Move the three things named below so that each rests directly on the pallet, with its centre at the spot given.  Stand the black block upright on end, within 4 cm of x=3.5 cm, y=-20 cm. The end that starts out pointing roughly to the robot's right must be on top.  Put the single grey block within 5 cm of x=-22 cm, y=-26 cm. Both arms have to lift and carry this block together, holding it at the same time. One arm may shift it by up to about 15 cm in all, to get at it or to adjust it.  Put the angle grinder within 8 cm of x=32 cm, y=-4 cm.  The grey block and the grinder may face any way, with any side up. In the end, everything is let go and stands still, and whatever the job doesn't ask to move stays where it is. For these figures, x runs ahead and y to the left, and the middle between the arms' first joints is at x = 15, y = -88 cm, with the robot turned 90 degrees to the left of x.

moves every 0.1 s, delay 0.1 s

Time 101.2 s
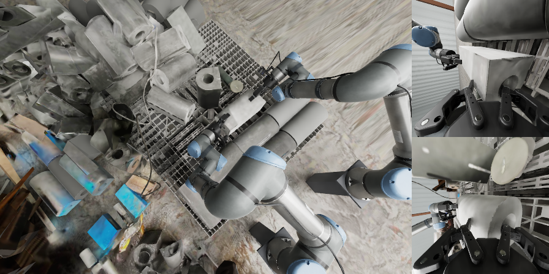C577 R568768364436555447542584535067 L533768338557546568471589464058

R487500490 L486499490
R491501493 L489499492
R490501492 L489499492
R490501491 L489499491
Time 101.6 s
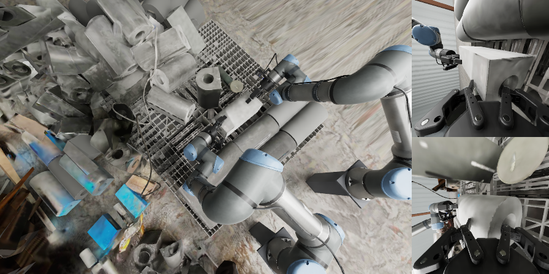C577 R564768361435555447542584535067 L529768335557546568471589464058

R487500489 L486499489
R487501489 L486499489
R487501489 L486499489
R487501489 L486499489
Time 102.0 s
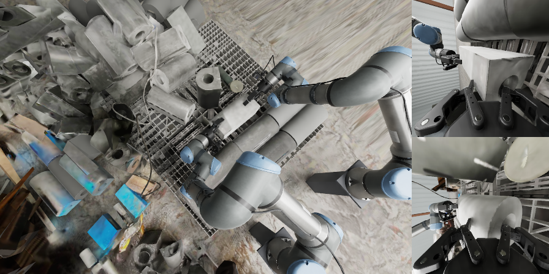C577 R560768357435555447542584535067 L525769332557546568471589464058

R489501491 L488499491500501501490
R489501491 L487499491
R489501490 L487500491
R487501489 L486500489
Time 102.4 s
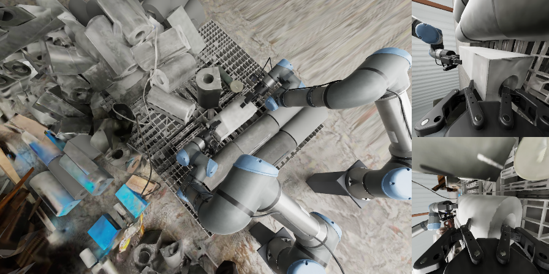C577 R556769354435555447542584535067 L521769328557547568470589464058

R487501489 L486500489
R487500489 L485499489
R488500489 L486499489
R489501490 L488499490
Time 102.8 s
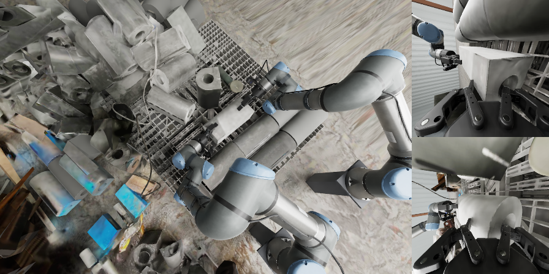C577 R551769350435555447542584535067 L517769324557547568470589464058

R489501490 L487499490
R488501490 L487499490
R487501489 L486499489
R487501489 L486499489
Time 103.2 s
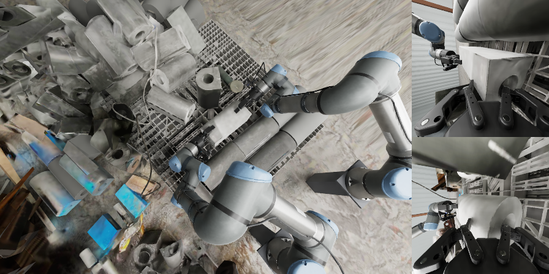C577 R547769346435555447542584535067 L512769320557547568470588464058

R488501489 L486499489
R488500489 L486499489
R489501490 L487499490
R489501490 L487499490
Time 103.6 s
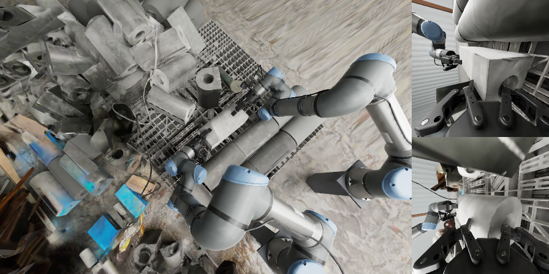C577 R543769342435555447542584535067 L508769317557547568470589464058

R488501489 L487499490
R487500489 L485498489
R487500489 L485498489
R487500489 L485498489
